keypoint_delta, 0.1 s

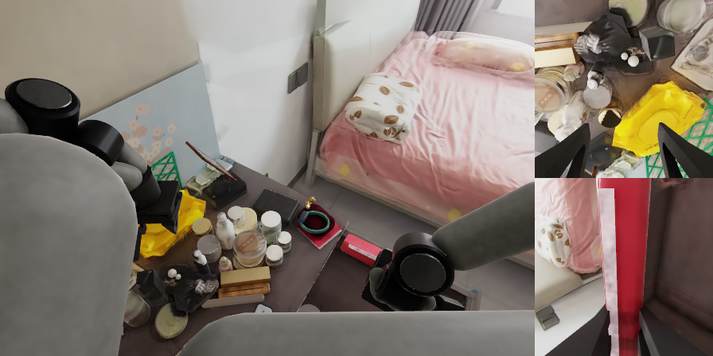R 248 522 243, 40 68 62, -37 73 -57, 18. L -199 407 267, -1 100 0, -100 -1 -2, 54. Base. Camera 625, 0 72 69, 100 1 0

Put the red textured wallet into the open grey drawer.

R500500500493513490506487510 L500500500495500500504500500 B509503489
